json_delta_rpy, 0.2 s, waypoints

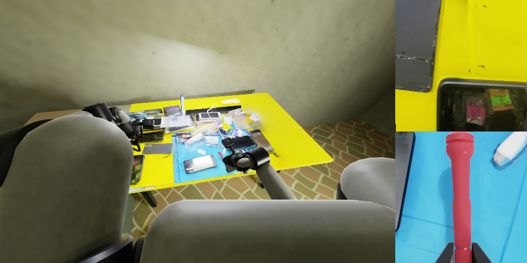R 436 -87 27, 46 22 -86, 42 -91 0, 11. L 474 325 134, 2 -21 -98, -99 -15 1, 79. Base. Camera 62 62 626, 70 0 -71, 0 -100 1

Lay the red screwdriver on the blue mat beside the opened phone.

{"right": {"position": {"x": -0.9, "y": -0.5, "z": -1.4}, "rotation": {"roll": 0.0, "pitch": 0.1, "yaw": 0.0}, "grip": 0.05}, "left": {"position": {"x": 0.1, "y": 0.2, "z": 0.0}, "rotation": {"roll": 0.1, "pitch": 0.1, "yaw": 0.1}, "grip": 0.86}}
